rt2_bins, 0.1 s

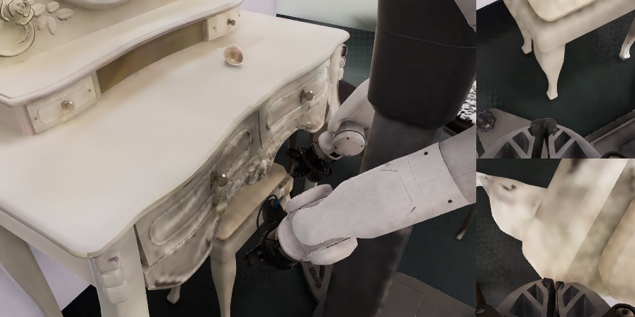R 278 -223 404, 56 2 -83, 74 45 51, 0. L 149 186 527, 47 -25 -85, -50 -86 -3, 0. Camera -89 658 1174, 43 -68 -60, -85 -53 0

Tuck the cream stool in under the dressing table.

0 128 136 128 136 133 122 255 128 128 128 128 128 128 255
